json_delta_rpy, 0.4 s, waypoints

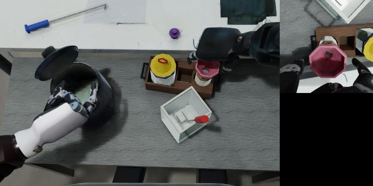R 481 -94 46, -1 1 -100, 21 98 1, 74, tips -1 87 171, -5 176 179, -10 98 117, -31 99 119, -48 100 120. L 386 201 163, 99 0 -14, 0 -100 2, 57, tips -8 103 160, -6 180 167, 8 110 110, 33 113 109, 41 115 111. Camera 148 -3 849, 31 9 -95, 5 -100 -8

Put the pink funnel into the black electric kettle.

{"right": {"position": {"x": -0.5, "y": -1.9, "z": -1.5}, "rotation": {"roll": 0.1, "pitch": -0.2, "yaw": -0.1}, "grip": 0.88, "thumb": {"thumb_x": 0.0, "thumb_y": 1.2, "thumb_z": -0.3}, "index": {"index_x": 0.1, "index_y": -1.0, "index_z": 0.3}}, "left": {"position": {"x": 1.7, "y": 1.8, "z": 1.5}, "rotation": {"roll": 0.7, "pitch": 0.4, "yaw": 0.3}, "grip": 0.70, "thumb": {"thumb_x": 0.0, "thumb_y": 0.4, "thumb_z": -0.1}, "index": {"index_x": 0.0, "index_y": -0.6, "index_z": 0.1}, "middle": {"middle_x": 0.0, "middle_y": 0.0, "middle_z": -0.2}}}
